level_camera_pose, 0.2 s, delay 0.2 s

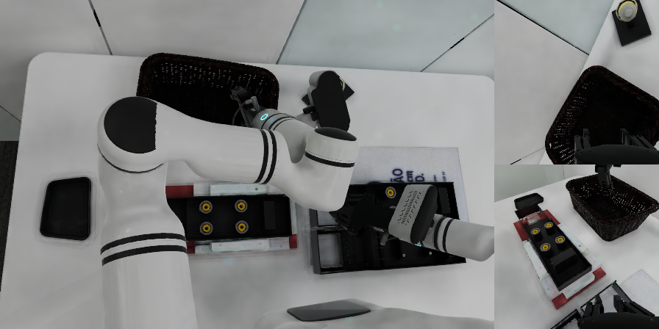R 295 750 83, -57 78 28, 50 5 87, 17. L 84 674 260, -20 84 51, 42 54 -73, 45. Camera 858, 13 97 22, 99 -14 0
R574687271443578528550505587017 L521668315480584551542554427045

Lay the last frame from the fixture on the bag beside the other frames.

R566687272458587527569511572027 L509672308483590540568540438046
